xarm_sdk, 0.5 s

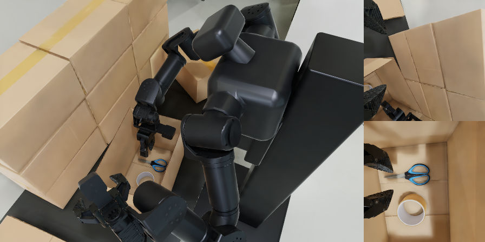R 307 138 124, -2 16 -99, -8 98 16, 37. L 272 443 466, 75 -31 -58, -38 -92 0, 95. Camera -87 583 1229, 25 -50 -83, -90 -43 -1
right.set_servo_cartesian([307.2, 137.8, 123.9, 170.6, -0.4, -175.1])
right.set_gripper_position(336)
left.set_servo_cartesian([272.0, 442.6, 466.2, 179.6, -54.4, -22.3])
left.set_gripper_position(850)

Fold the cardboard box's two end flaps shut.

right.set_servo_cartesian([309.8, 133.3, 240.4, 170.3, -0.1, -175.5])
right.set_gripper_position(343)
